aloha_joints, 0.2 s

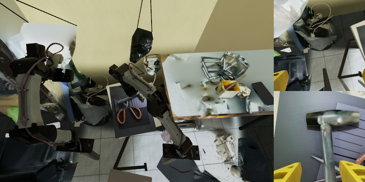R joints 48 142 137 -88 15 108, 343 6 82, 16 -21 -96, -86 -51 -3, 46. L joints 12 78 98 -84 6 11, 277 354 301, 46 -1 -89, -1 -100 1, 94. Camera -159 -50 947, 50 2 -86, 6 -100 1
[0.214, 1.359, 1.717, -1.461, 0.104, 0.199, 1.00, 0.833, 2.477, 2.392, -1.538, 0.263, 1.878, 0.49]

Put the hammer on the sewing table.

[0.214, 1.359, 1.717, -1.461, 0.104, 0.199, 1.00, 0.831, 2.451, 2.341, -1.523, 0.271, 1.865, 0.49]
